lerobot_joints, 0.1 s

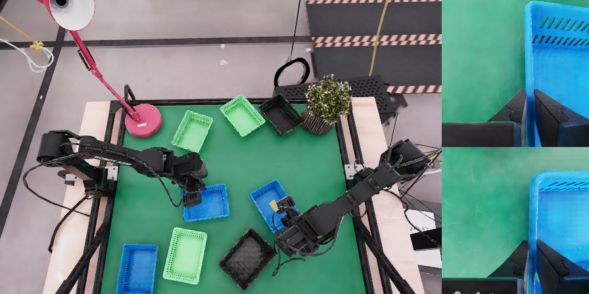R joints 34 96 60 -49 12 4, -137 -188 47, 13 19 -97, 85 48 21, 5. L joints 3 93 45 -11 8 -9, -9 94 49, -12 -53 -84, -97 -12 21, 5. Camera -265 2 1005, 40 3 -92, 0 -100 -3
{"right_j1.pos": 34.2, "right_j2.pos": 96.5, "right_j3.pos": 60.1, "right_j4.pos": -48.5, "right_j5.pos": 12.3, "right_j6.pos": 4.2, "right_grip.pos": 6, "left_j1.pos": 3.3, "left_j2.pos": 92.6, "left_j3.pos": 44.9, "left_j4.pos": -10.9, "left_j5.pos": 8.1, "left_j6.pos": -9.2, "left_grip.pos": 6}

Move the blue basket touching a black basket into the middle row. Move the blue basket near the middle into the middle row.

{"right_j1.pos": 34.3, "right_j2.pos": 96.5, "right_j3.pos": 60.0, "right_j4.pos": -48.4, "right_j5.pos": 12.5, "right_j6.pos": 4.2, "right_grip.pos": 0, "left_j1.pos": 3.3, "left_j2.pos": 92.6, "left_j3.pos": 44.9, "left_j4.pos": -10.7, "left_j5.pos": 8.1, "left_j6.pos": -9.2, "left_grip.pos": 0}
